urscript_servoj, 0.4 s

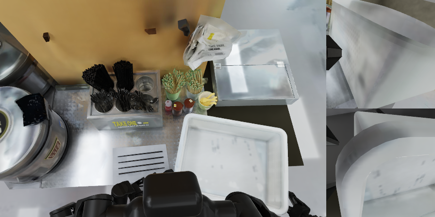R joints 52 -64 2 -40 40 -67 -46, 51 -582 76, 72 31 -62, 69 -25 68, 54. L joints 6 47 -62 -108 -53 -2 14, 191 -17 73, 47 -84 -27, -48 0 -87, 0. Camera 62 10 1297, 38 0 -93, -4 -100 -2
servoj([0.9108, -1.1108, 0.0389, -0.7017, 0.7019, -1.1633, -0.8025]) # right
rq_move(126) # right
servoj([0.1132, 0.8271, -1.0807, -1.8856, -0.9191, -0.0334, 0.2374]) # left
rq_move(255) # left

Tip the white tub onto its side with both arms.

servoj([0.9125, -1.0914, 0.0341, -0.7312, 0.6797, -1.1319, -0.7660]) # right
rq_move(227) # right
servoj([0.1012, 0.7888, -1.0912, -1.8412, -0.9300, -0.0384, 0.2420]) # left
